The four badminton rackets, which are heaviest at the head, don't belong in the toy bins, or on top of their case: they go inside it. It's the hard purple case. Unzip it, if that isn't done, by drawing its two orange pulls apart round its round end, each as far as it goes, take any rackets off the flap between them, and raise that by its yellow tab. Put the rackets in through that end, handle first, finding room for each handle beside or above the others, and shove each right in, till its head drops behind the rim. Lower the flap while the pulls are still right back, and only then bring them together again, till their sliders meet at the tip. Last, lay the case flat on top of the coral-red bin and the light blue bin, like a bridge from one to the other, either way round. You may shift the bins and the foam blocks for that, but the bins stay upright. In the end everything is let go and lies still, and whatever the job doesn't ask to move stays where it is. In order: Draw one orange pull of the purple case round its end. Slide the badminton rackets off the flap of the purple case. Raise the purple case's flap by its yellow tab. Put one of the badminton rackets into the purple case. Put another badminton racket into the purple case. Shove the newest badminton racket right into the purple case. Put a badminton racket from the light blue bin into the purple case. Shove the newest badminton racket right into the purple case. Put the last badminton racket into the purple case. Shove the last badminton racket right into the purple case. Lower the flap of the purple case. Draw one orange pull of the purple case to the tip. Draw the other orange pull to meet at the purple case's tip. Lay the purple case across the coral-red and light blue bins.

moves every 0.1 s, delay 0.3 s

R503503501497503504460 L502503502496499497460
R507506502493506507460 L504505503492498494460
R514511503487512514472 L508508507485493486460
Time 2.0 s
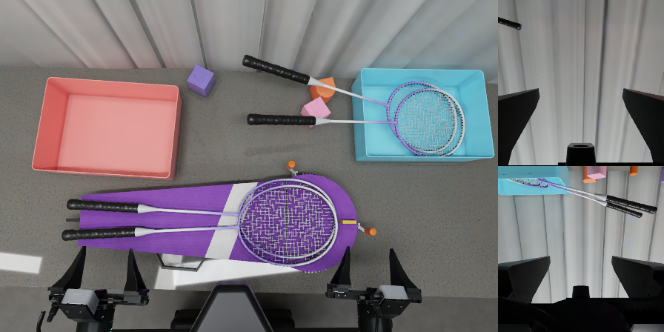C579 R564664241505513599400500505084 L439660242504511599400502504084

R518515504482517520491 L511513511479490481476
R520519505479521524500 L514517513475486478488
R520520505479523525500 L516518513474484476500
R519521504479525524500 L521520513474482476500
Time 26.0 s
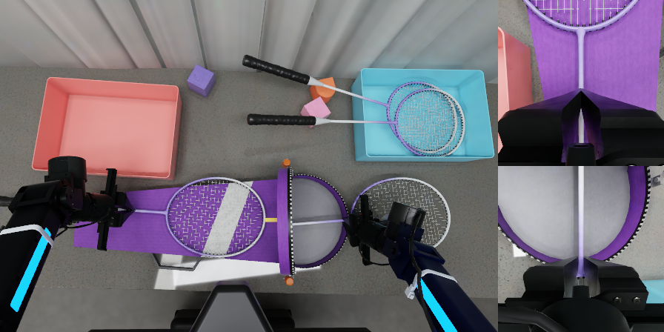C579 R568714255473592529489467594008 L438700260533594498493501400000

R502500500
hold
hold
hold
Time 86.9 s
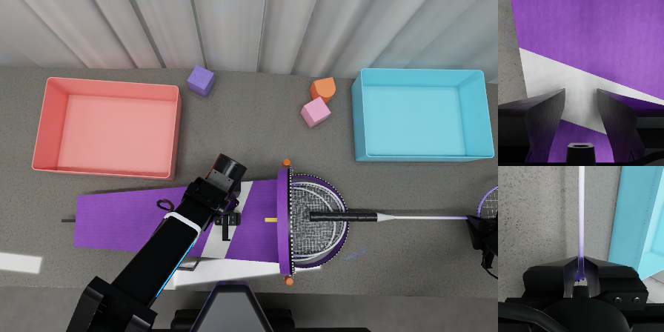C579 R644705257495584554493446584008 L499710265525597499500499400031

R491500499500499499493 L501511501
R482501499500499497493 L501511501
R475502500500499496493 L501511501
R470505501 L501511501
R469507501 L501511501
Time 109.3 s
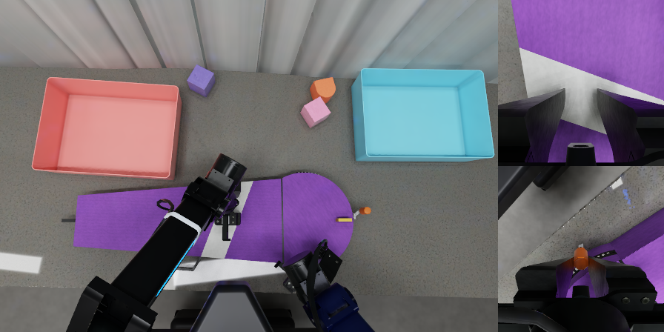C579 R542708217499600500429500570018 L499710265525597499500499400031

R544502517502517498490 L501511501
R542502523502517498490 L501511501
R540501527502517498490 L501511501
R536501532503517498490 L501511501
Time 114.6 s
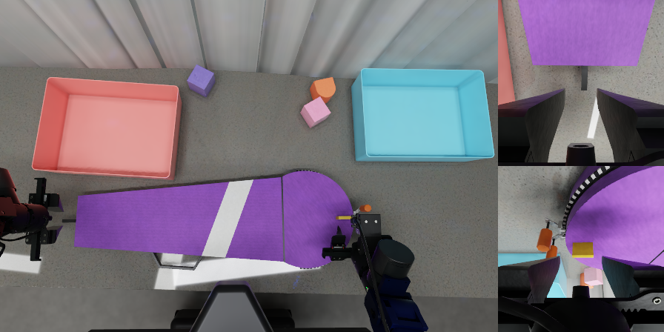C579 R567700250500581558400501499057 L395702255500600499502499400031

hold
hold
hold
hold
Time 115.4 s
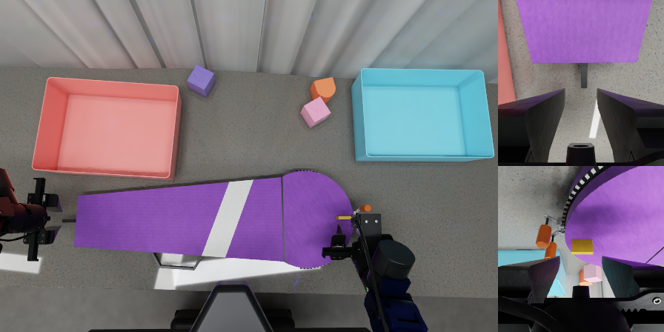C579 R567699251499580560400501498057 L395702255500600499500499400032

R500518515 L500530501
R501516517 L500530502
R502511515 L500523502
R502507511 L500516502
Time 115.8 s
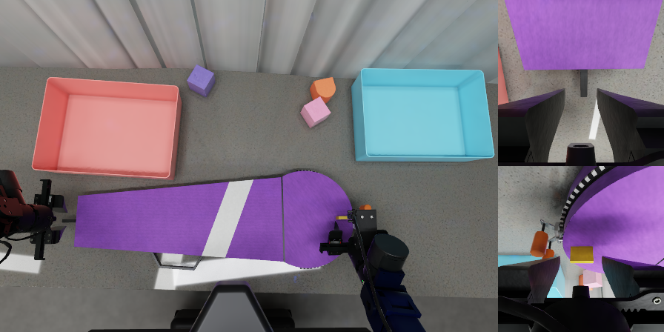C579 R567705253499581558400500498057 L395709254501600499500499400032

R501502507501501500460 L500507502501500501468
R501500504501501500460 L501503501501500501468
R501500502500501500460 L501501500500500500482
R502500501500501500466 L501501503501500500493
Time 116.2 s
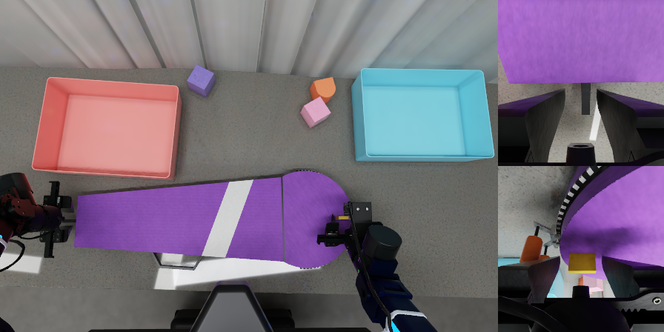C579 R567709257499581559400500498050 L395716254500600499500499400025

R502500501500501499466 L501501502501500500493
R502500501500501499466 L501500502501500500493
R502497501 L501497503
R501494501 L501494502
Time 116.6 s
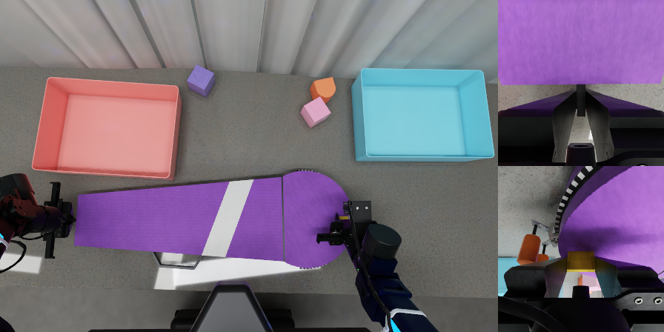C579 R567709258498580559400500497034 L395717254500600498501498400008

R501486500 L500487502
R501480501 L500480501
R500479505 L500479501
R500481508504500500490 L500483503
R501486508504500500490 L500489503
R501490508504499500490 L500493502
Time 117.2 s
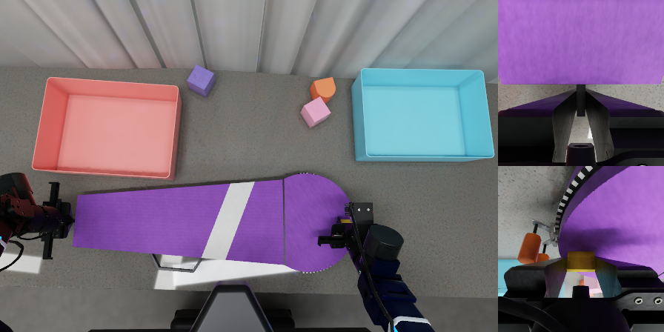C579 R567707255500583556400501498034 L395714253500600497500497400008

R501491508504499500490 L500494503
R500490509505499500490 L500494503
R500490509505500500490 L499494503
R500490509505500500490 L499494503
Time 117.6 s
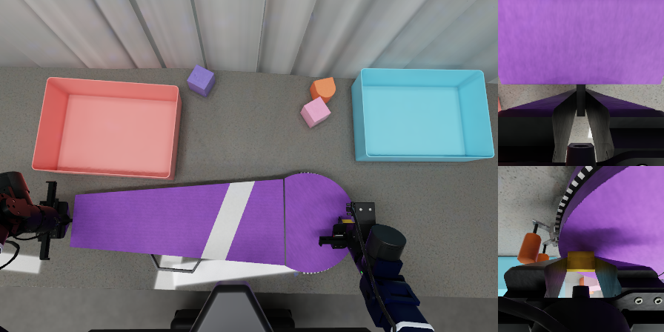C579 R567705255500583556400500499034 L395712253500600497500497400008

R500492508504499500490 L499495502
R500493507503499500490 L499498501
R500495505
R500497503
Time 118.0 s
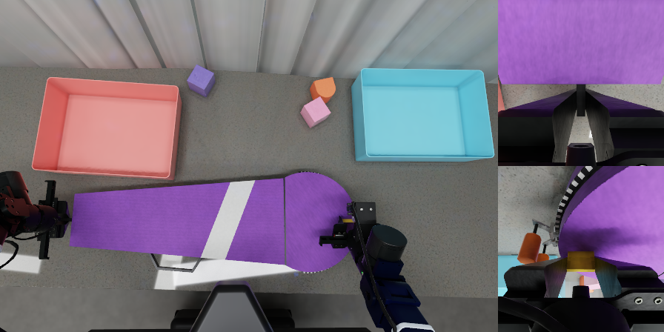C579 R567704256499582557400500499034 L395710254500600499500499400008

R500498502
R500498502
R499499502
R499499501
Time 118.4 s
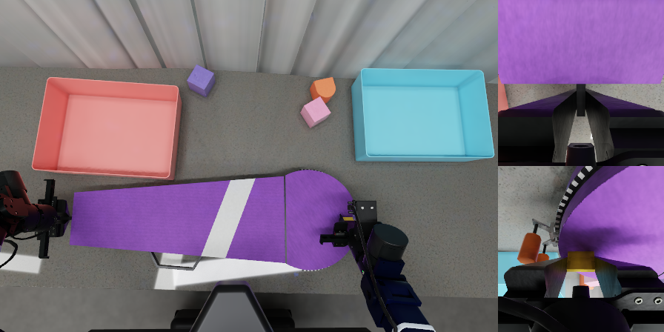C579 R567703257500581558400501498034 L395710255501600500500500400008

R500493502 L499494499
R500487502 L500488499
R500473502 L500473500
R501462502 L501462501
R501456502 L502455501
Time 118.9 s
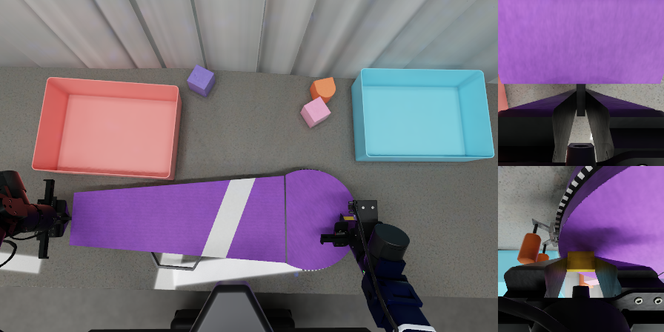C579 R567701257499581559400501498034 L395709255501600500501500400008

R502456501 L502453500
R505464506 L506461503
R509471513498500500490 L509468508498499501493
R516483526498499500490 L516482516
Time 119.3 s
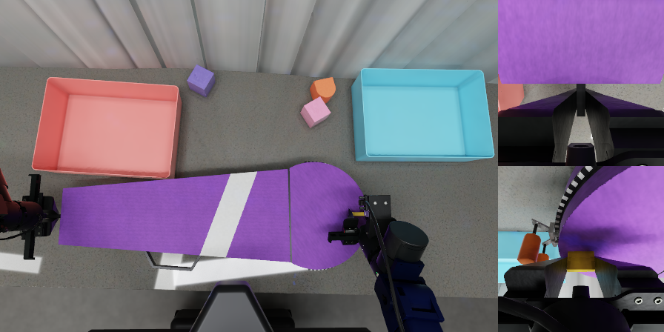C579 R568684260499580561400500497034 L396692256501600501501501400008

R521493535498498500490 L521491522498498501493
R525500542 L525501528
R526502544498498499490 L526503530499498501493
R526503546499498499490 L527504531499497501493
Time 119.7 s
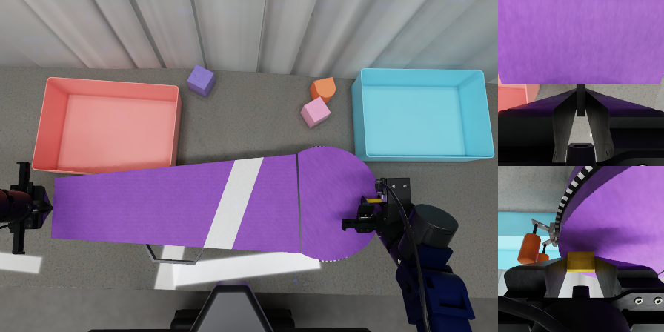C579 R572675268497580560400500495034 L400683261501600501503501400008

R526503546499498499490 L527504531
R526504546499498499490 L527504531499498501493
R526504546498498499490 L527504529499497501493
R527504545498498499490 L528504529498497501493
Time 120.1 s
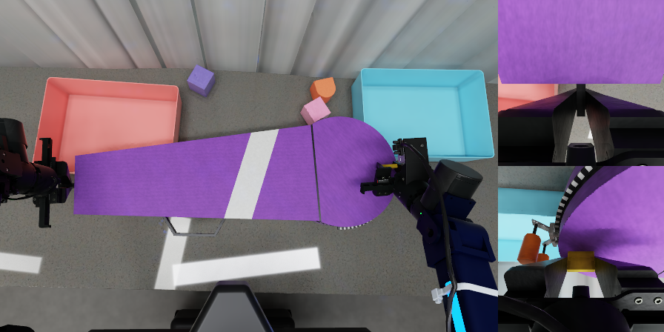C579 R581675287495580560400500492034 L410683274501600501507501400008

R527505544498498500490 L528504529498498501493
R526506541497498500490 L527505526498498501493
R523507539497498500490 L525506524497498501493
R518510529497499500490 L519508518497499501493
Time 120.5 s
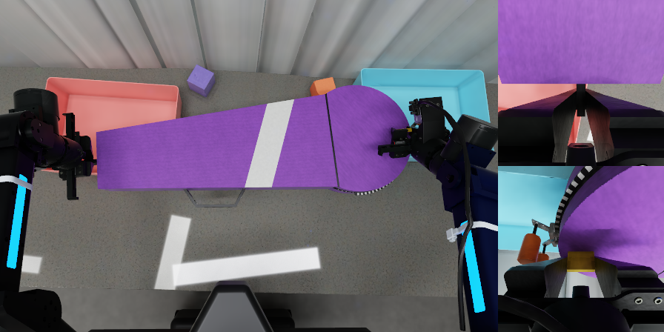C579 R592676309493579561401500488034 L421684289501600502511502401008

R514513520497499500490 L515511511497499501493
R508517508497500500490 L508514503497499501493
R504519502 L504516499
R502517500 L502516498
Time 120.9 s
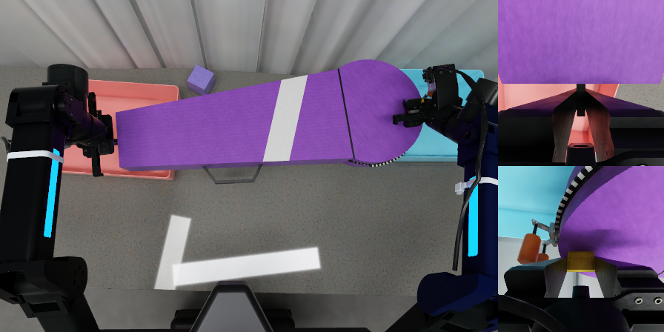C579 R599678323491579560401501485034 L429686298501600502514502401008

R501516500 L501515500
R501511500 L500510500
R501507500 L501506499
R501505499499501500524 L501504499499501501525
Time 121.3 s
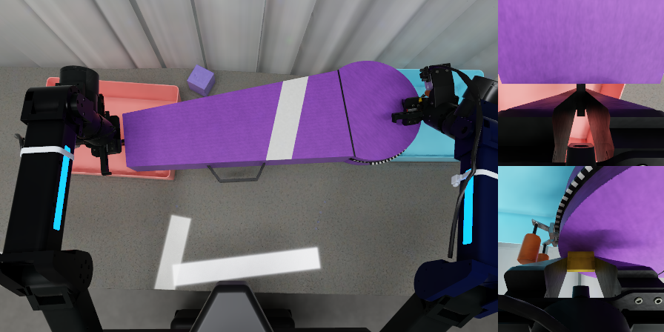C579 R600683324491580559401500484034 L430691298501600500514500401008

R501505499498501500524 L500503498498500501525
R500506497498501500520 L501503498498500501518
R498517490493501501500 L501506497
R498515486492501502500 L502500497500501501500
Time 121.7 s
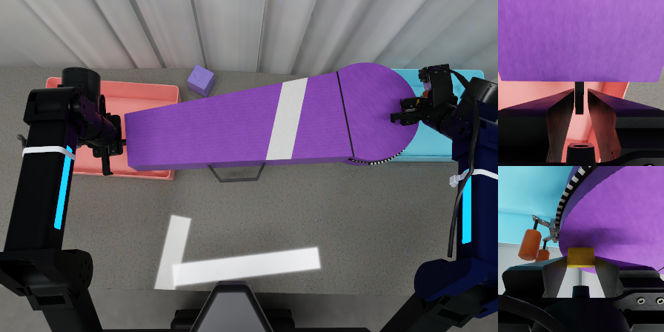C579 R601680327492576564401503484054 L430691299501600502514501401028

R500504485494501501500 L502493498503501501500
R503490476496501500500 L500476498509500500500
R506477469 L498463499514500500500
R510474462 L493464488513500500500
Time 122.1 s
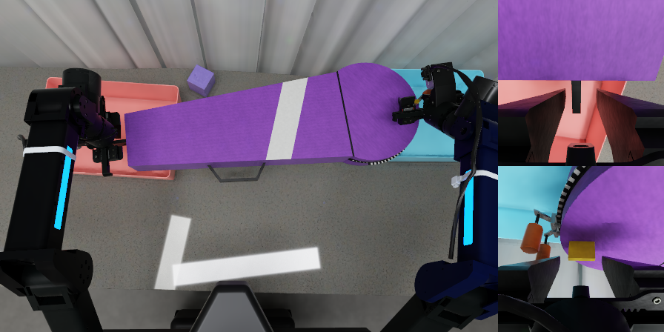C579 R601681324491579561401501484057 L430691297500600500514500401031

R511481456 L490470479510501500500
R513489451 L486479468506501499500
R514492450 L484483463504501499500
R511495462 L488489472
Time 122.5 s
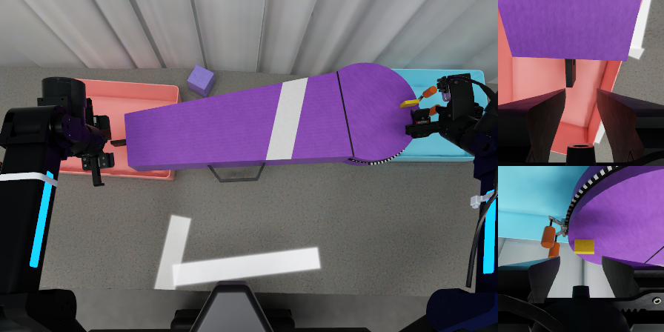C579 R604672313493579561401502486057 L428680293499599513515513402031

R506497475 L493492482
R500501488 L499496494
R498502495 L500497500
R497503498 L501498503
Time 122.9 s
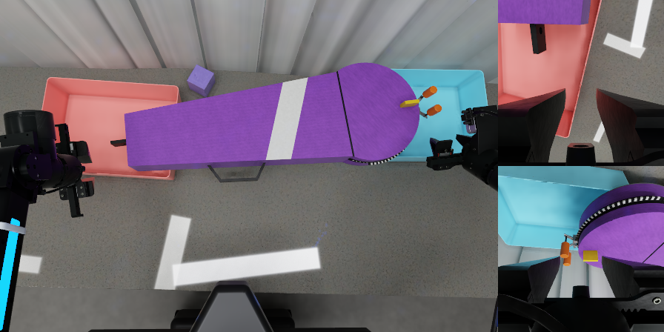C579 R610668296493580560401502486057 L422674278499599516515515402031

R497503498 L502498502
R497503498 L502498502
R497502498 L501498502
R497502498 L501498501
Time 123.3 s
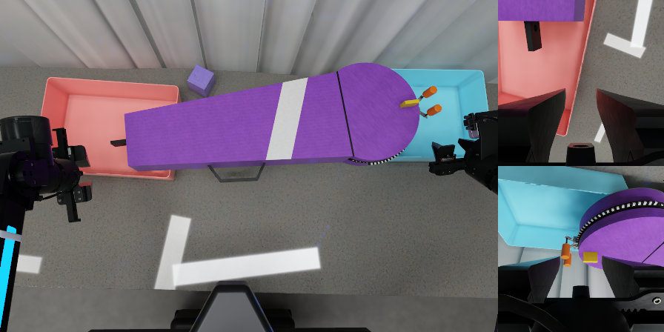C579 R610668295493580560401502486057 L422674278500599516515516402031

R498501498 L500499501
R498501499
hold
hold
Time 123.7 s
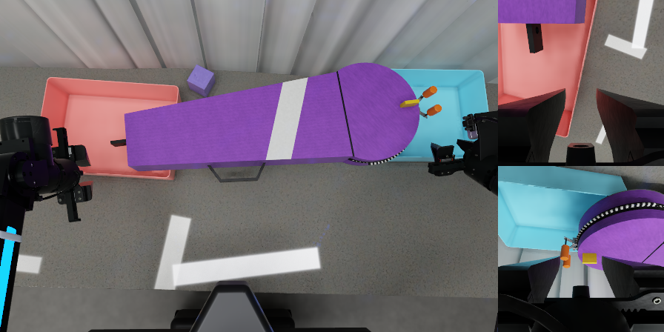C579 R610669295492580559401501486057 L423674278500599517514517402031

hold
hold
hold
hold
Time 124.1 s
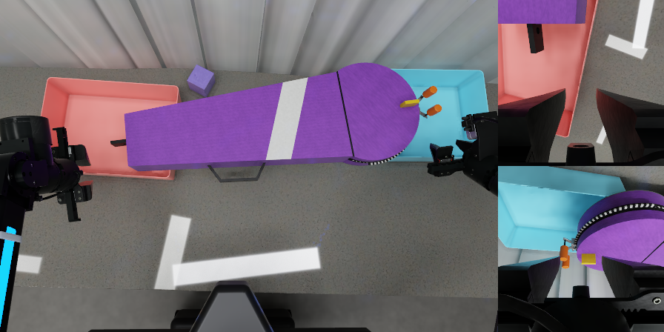C579 R609668295492580559401501485057 L423674278500599517514517402031

hold
hold
hold
hold
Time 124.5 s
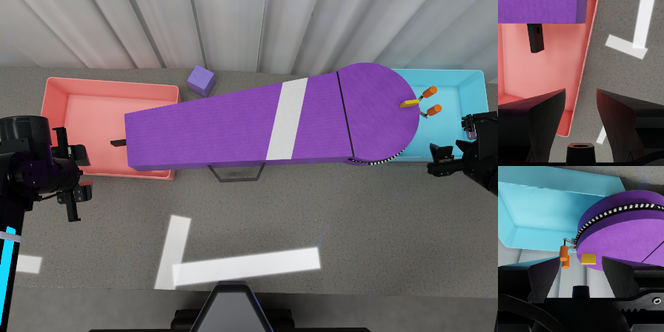C579 R609669295492580559401501485057 L423673278500599517514517402031

hold
hold
hold
hold
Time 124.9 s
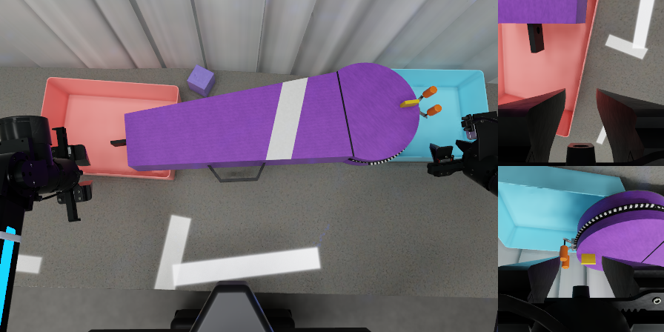C579 R609669295492580559401501485057 L422673278500599517514517402031

done
